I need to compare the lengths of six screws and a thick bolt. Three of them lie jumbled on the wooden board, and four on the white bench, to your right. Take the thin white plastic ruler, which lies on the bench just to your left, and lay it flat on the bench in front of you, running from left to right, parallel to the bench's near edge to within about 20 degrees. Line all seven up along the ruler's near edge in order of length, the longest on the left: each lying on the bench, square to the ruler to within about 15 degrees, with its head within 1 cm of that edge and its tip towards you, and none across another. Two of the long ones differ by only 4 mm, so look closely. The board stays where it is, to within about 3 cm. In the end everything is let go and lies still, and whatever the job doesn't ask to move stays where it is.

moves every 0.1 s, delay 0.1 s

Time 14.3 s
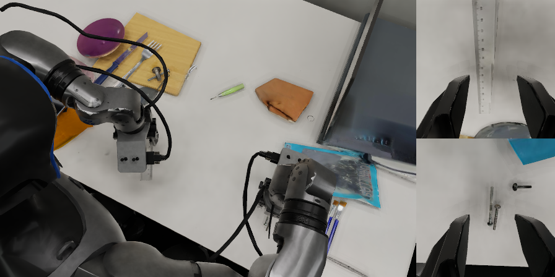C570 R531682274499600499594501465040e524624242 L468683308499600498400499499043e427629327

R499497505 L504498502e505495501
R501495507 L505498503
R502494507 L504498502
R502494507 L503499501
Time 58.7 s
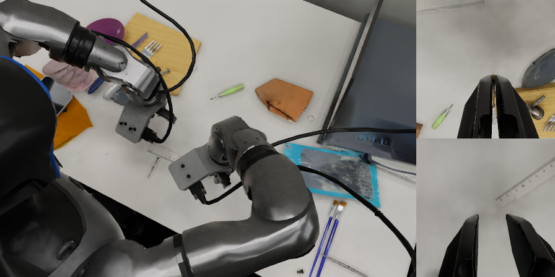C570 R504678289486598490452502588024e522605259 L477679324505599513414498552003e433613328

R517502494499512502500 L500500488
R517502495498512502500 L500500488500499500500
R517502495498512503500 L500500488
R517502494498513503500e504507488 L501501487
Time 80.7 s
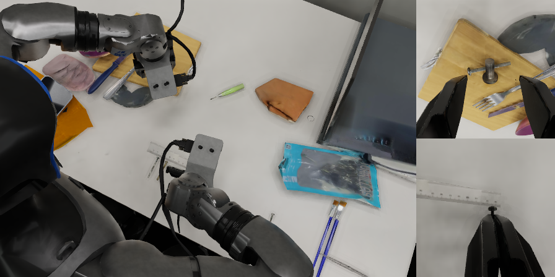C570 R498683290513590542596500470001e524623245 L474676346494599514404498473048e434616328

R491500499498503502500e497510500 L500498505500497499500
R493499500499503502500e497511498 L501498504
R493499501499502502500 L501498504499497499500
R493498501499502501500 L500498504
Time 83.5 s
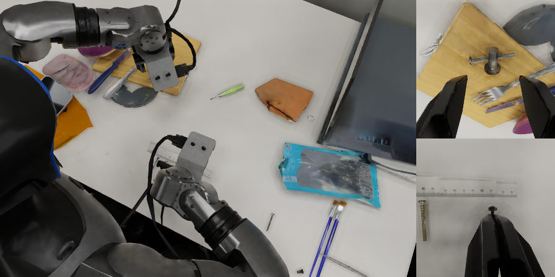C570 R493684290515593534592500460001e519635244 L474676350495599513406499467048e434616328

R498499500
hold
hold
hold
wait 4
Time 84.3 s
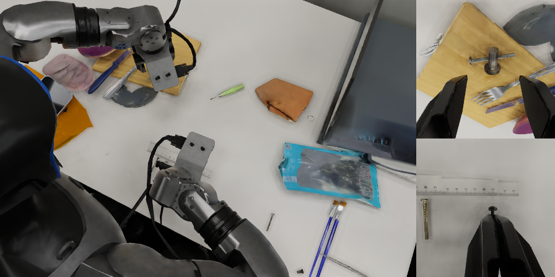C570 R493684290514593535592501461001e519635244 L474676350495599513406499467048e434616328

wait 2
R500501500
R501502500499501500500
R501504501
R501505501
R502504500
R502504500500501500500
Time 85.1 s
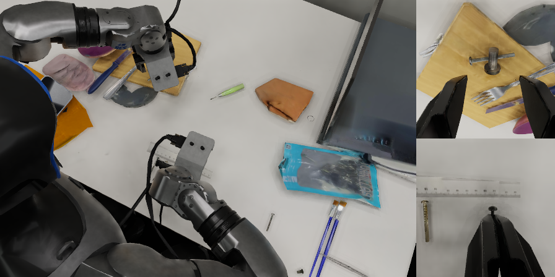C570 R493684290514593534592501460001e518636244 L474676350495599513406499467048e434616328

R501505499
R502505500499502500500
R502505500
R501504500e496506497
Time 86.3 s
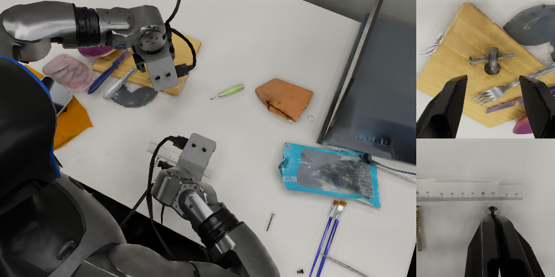C570 R493687291515593534591501459001e516639243 L474676350495599513406499467048e434616328

R500505499e495506496
R501505498e495507495
R502503500
R503503501
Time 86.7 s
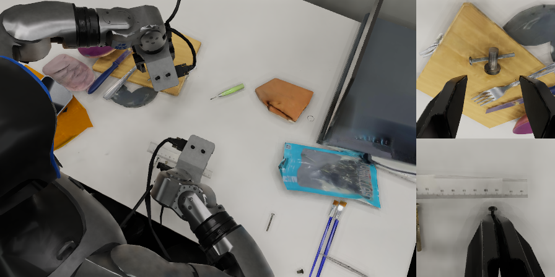C570 R493689290514593534591501459001e515640242 L474676350495599513406499467048e434616328

R501505500
R501505499
R500500500500500500500
R500500500
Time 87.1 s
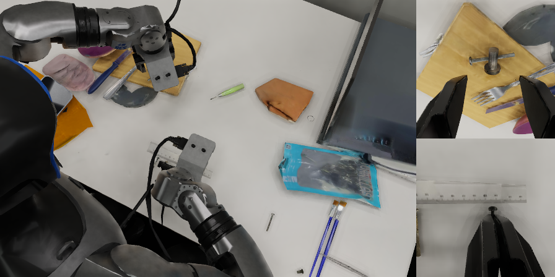C570 R493689291515592535591501459001e515641242 L474676350495599513406499467048e434616328

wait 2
L499503499500500500494
L499506499500500500494
L499506499500500500488
L499507499500501500488
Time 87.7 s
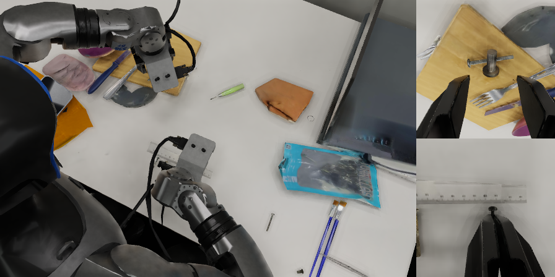C570 R493689291515592535591501459001e515641242 L474677349494599513406499467041e434617328

L499508499500501500488
L499507499501501501491
L499507500501500501494
L498508501
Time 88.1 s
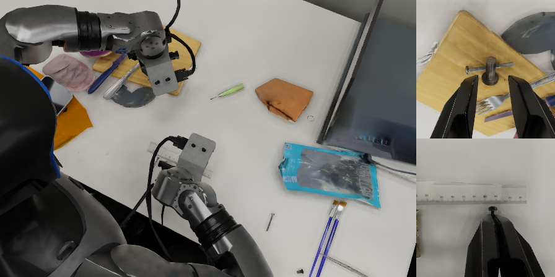C570 R493689291515592535591501459001e515640242 L474679348495599512405499468026e434618328

L498508501
L498507502
L499508502
L499507502
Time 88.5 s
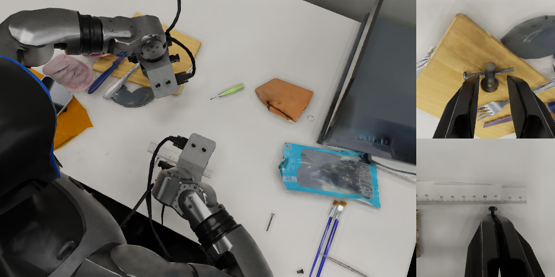C570 R493689291515592535591501459001e515640242 L473682348494599512406499467025e435619328

L499506501
L499505501
L499505501
L499504502
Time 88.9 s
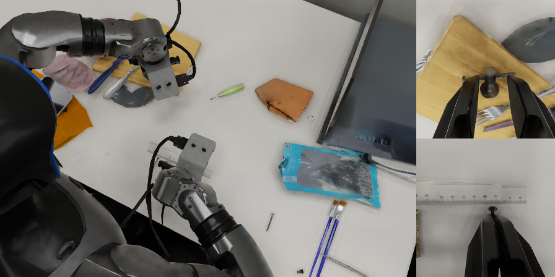C570 R493689291515592535591501459001e515640242 L474683348494599512406499467025e435620327

L498503502
L498502501
L498502501
L499501501
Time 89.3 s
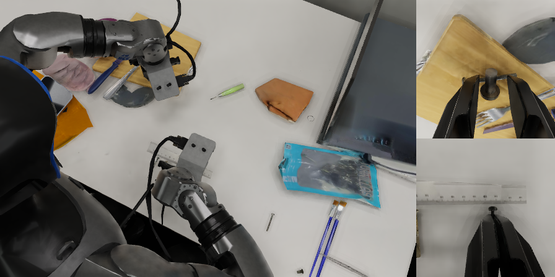C570 R493689291515592535591501459001e515640242 L473684349494599512406499467025e436621327

L498501501
L499501501
L499501501
L499501501
L498501501
L498501501
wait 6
L499500502
L499500504
L499500504
L499500503
R500500500500500500508 L500500501500501500494
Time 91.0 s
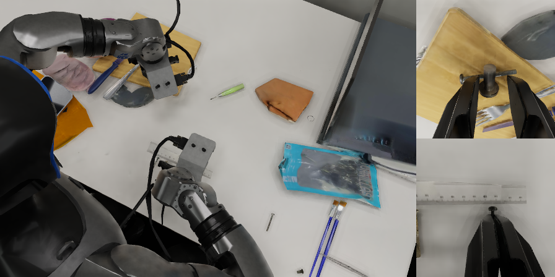C570 R493689291515592535591501459001e515640242 L473684350494599513406499467025e435621327

R500500500501500500508 L500500500500500500494
R500500500501500500506 L500500500500500500488
L500500500500500500489
L500500500500500500491
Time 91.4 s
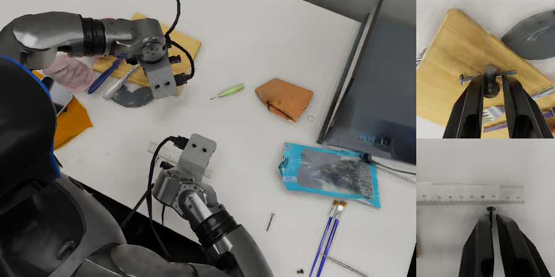C570 R494689291516592535591500458007e515640242 L473684350494599513405499468013e435621327

L500500500500500500494
L500500500500500500495
L500500500500500500495
L500500500500500500504
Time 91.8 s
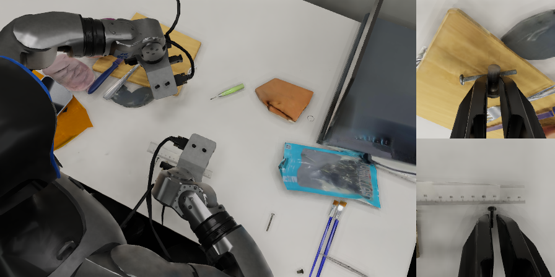C570 R493689291515592535591501459007e515640242 L473684350494599513405499468009e435621327

R499496500 L500495501
R499491500 L500491501
R500482500 L500482500
R502475501 L502475499
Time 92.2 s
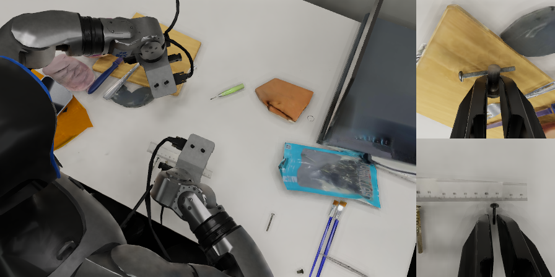C570 R493688291514593535591501459007e515640242 L472683350494599513405498468009e435620328

R502479503e502498502 L503481499
R501488503e499501501 L503491498
R501494503 L502497498
R502496502 L503497499
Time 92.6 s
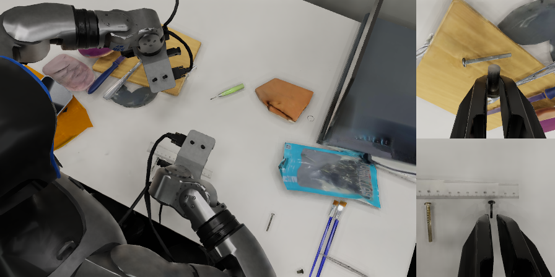C570 R493683291514593535591501459007e516639242 L472678350494599514405498468009e434617328

R501497502 L503497499
R501497502 L503497499
R501497502 L503497499
R501497502 L503497499
R501498502 L503497499
R501498502 L503497499
R501498502 L502497500
R501498502 L501498500
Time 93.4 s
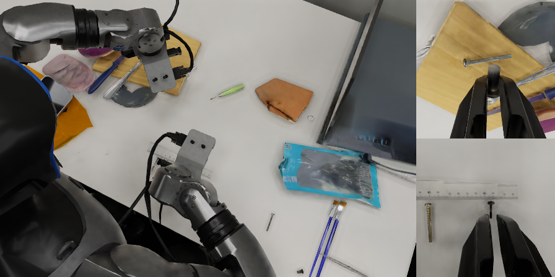C570 R493683291515592535591501459007e516639242 L473678350494599513405498468009e434617328

R501498502
R501498502
R501498502
R501498501
hold
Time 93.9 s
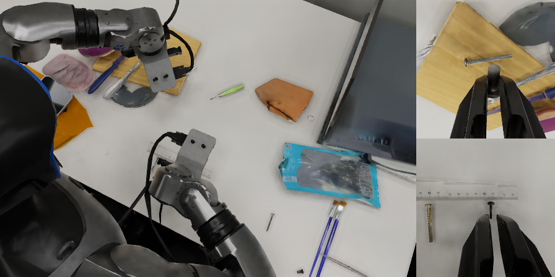C570 R493682291515592535591501459007e516639242 L473678350494599513405499468009e434617328

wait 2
R505498498501497498506 L502500497500501500500
R510497495502494497506 L504501494501503501500
R514496493503492496500 L505502491501504502500
R514496492504491495500 L505502491502505502500
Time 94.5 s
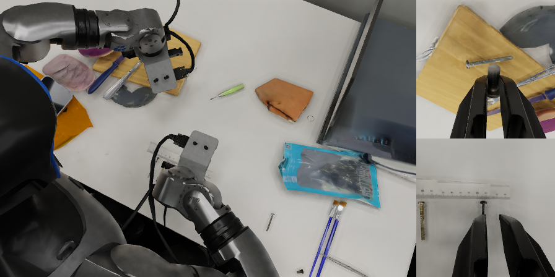C570 R495682290515592536593500462012e517637240 L474677349494599513405499469009e434617328

R512497493504492496500 L503502493502504502500
R512497493504491496508 L504502493502504502500
R513497493503491496508 L505502491502504503500
R514497492503490495500 L505502491503505503500
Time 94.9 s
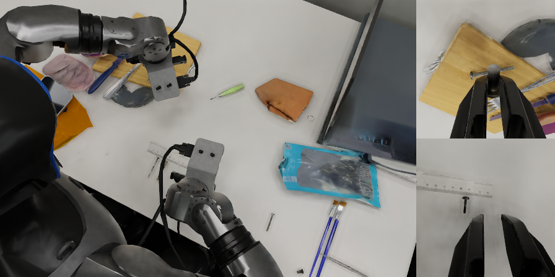C570 R500680287515590541596497472017e520632234 L475678345493599514404497473009e436617328

R514497492503490495500 L505502491503505503500
R512498494502492495500 L503502493502504502500
R512498494502491495507 L504502492502504502500
R512499493501490496507 L504502492503505502500
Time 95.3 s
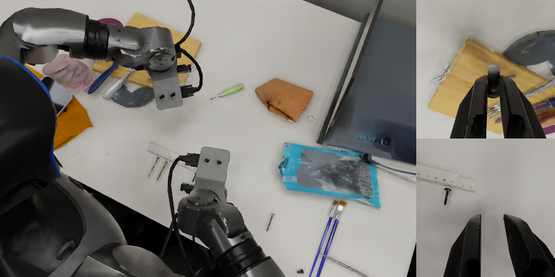C570 R504679284515588545598493483021e521627229 L477678342492598516403496478009e438617327

R516499490501490495500 L506502490503506502500
R514498491501489495500 L506501490503506502500
R511499494501492496500 L504501493503504501500
R511499495501492496507 L504501493503504501500
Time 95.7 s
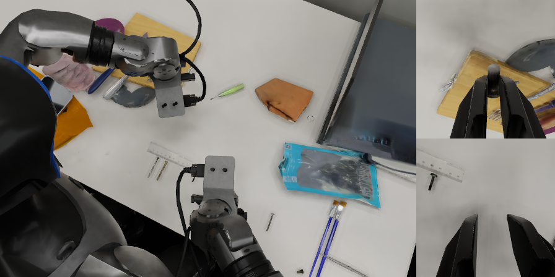C570 R508679281513587547599489493026e521622225 L479678339491598519402495483009e439617327

R512500493500491496507 L504501492503504501500
R517500490499490494500 L506502489503505502500
R515501491500489495500 L506502489503505502500
R516501490499488495507 L505501489504506502500
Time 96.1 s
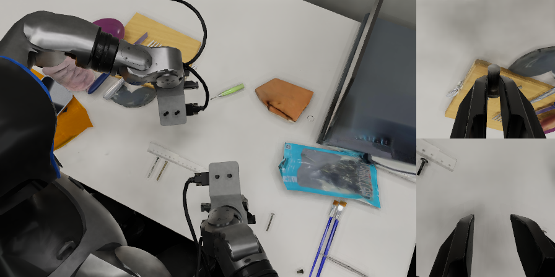C570 R512678278511587549599484506032e521616222 L481679335491597522401494487009e442617326

R517502489498488494507 L505501489504506501500
R517502488498488494500 L505501487504506501500
R514502489498490495500 L504501489503505501500
R515502489498489495500 L504501490503505501500
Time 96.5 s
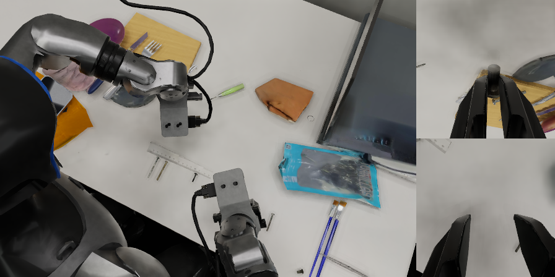C570 R516678275508587549596480520038e520611220 L483679331491596525400493493009e444617325

R515502488497487495500 L504501489503506501500
R518502486496486494500 L505501487503506500500
R514502489497490496500 L504501490503505500500
R513502488497490496500 L503501490503505500500
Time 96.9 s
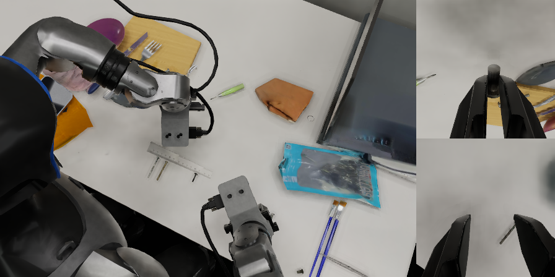C570 R520678272504587548591477534038e520607219 L485679327492596528400493498010e447618324

R514503486496488495500 L504501488503506500500
R517502484495485494500 L505501486503507500500
R513502488496490496500 L503501491503505500500
R513502487495490496500 L502500491503504500500
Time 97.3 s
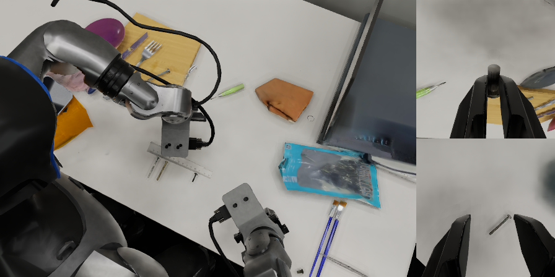C570 R523678269501588547584474547038e519604218 L486679322494595531400493504010e449618322

R514503485494488495500 L502500488503505500500
R516503484494486494500 L504501486503506500500e510496494
R516502482493485494500 L503501486503506499500e510496494
R516502481493484494500 L502502485502506500500
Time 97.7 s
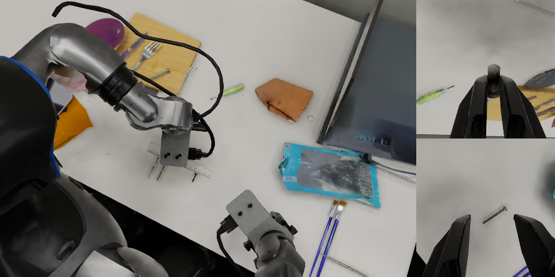C570 R526678267497590543575473560038e519603218 L487678319496594534401493509010e451617321

R516502482493486494500 L500503485501506500500
R515502482493486494500 L502503485501506499500
R516502480492485494500 L502502485502506499500
R515501482492486494500 L503501486502506499500
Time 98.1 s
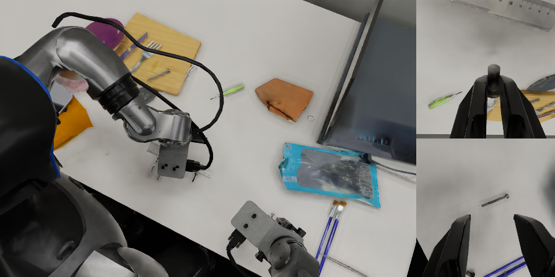C570 R530679262494593538562474574038e519603218 L488678313499594535401493515010e454617319

R515501482492485494500 L502501486502506499500
R515501482491484494500 L501501485502506498500
R514501482492486494500 L501502486502506498500
R514501482492486495500 L501502486502507498500
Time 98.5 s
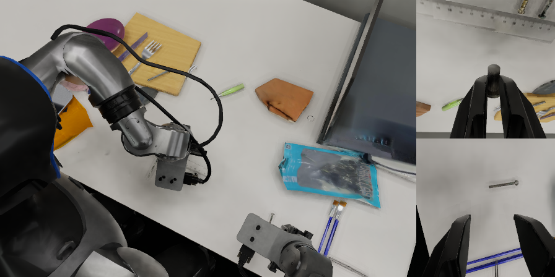C570 R533679258493595530545476586038e519603218 L488678308503593537402494521010e456617317

R514501482491486494500 L501502486501507498500
R514501483492487494500 L500502486501506499500
R513501483492488495500 L500504487501505499500e508500492
R512501484492488496500 L500505487501506499500
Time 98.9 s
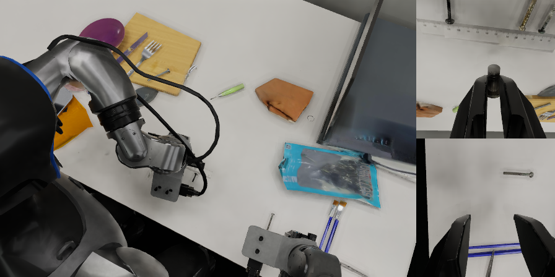C570 R536679255493597523531480593038e519604219 L489679304506593537404496527010e458618315

R512500485492489495500 L498506488501505499500
R512500486493491495500 L497506490500504499500
R512500487494492496500e500505497 L499505490500504499500
R511501487494493496500e500507498 L499505490500504499500
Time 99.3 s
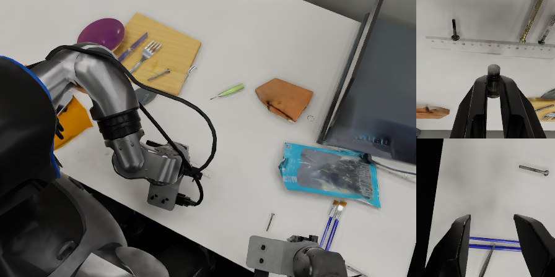C570 R538679252494599516517485597038e519605219 L488679300509592539405496531010e460618313

R512499490495493496500 L499506489500505499500
R513497492495493495500 L499506491500504499500
R510500490495494496500 L499505491500504499500
R509500489495495497500 L499505492500503499500
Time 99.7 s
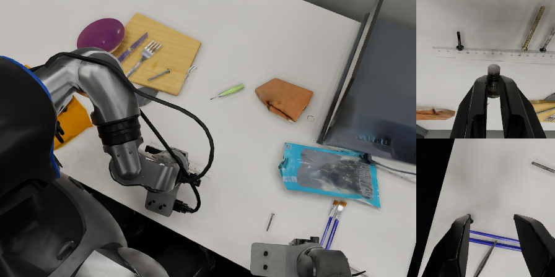C570 R539680250494599511507489599038e520607219 L488680298511592539406497534010e462618311

R509500490496497497500 L499505493499503499500
R509500491496497497500 L499505493499503500500
R509500491496497497500 L499504493499503500500
R508500491496497497500 L499504493500503500500
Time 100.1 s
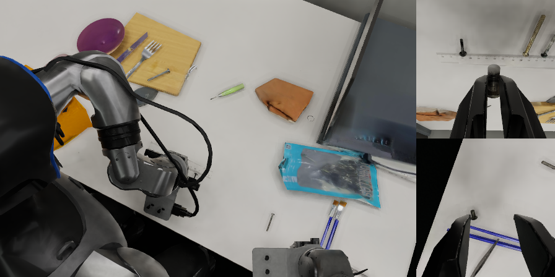C570 R541680249495600508500492600038e520608219 L488681296513591539407497536010e462619310

R508501491496498498500 L498504494
R508500491496498497500 L498504494500503499500
R508500491496498497500 L498504494499503499500
R508500490495497497500 L498505493499503500500
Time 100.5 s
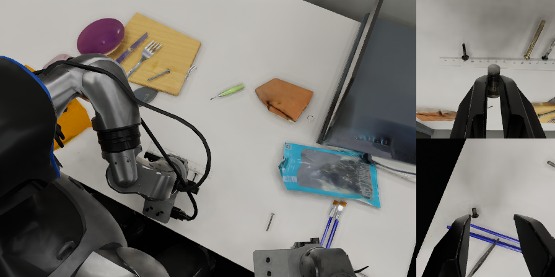C570 R541680248496600506496494600038e520609219 L488681295514591539407498538010e463620309

R508500490496497498500 L499505492499503500500
R508500490496498498500 L499504493500503499500
R508500489496498498500 L499504494
R507501491496498497500 L499504494500503499500
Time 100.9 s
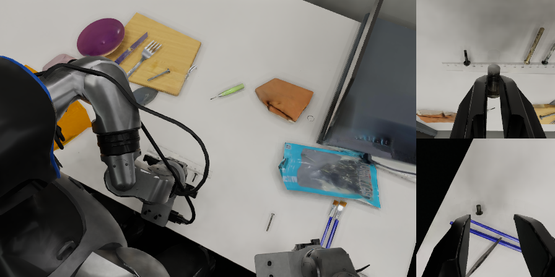C570 R542681247497600503491496600038e520609220 L488682293515591539408498539010e463620308

R507501491496498497500 L499504493499503500500
R507500492496499498500 L499504495
R505500493497500498500 L499503495
R505500492497501499500 L499503496
